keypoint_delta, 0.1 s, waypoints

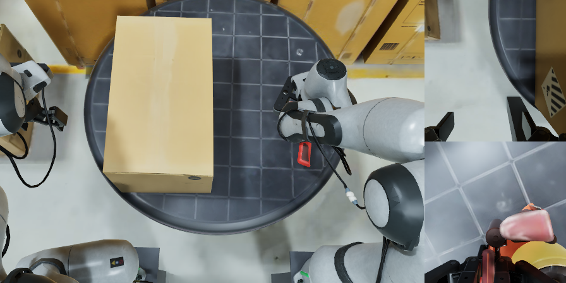R 283 1109 461, 0 100 0, 45 0 89, 16. L -426 908 373, 0 100 0, 100 0 -3, 89. Camera 1179, 1 94 35, 100 -1 0

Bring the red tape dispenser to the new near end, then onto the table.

R500485496508499515493499487 L500500500505500500496500500
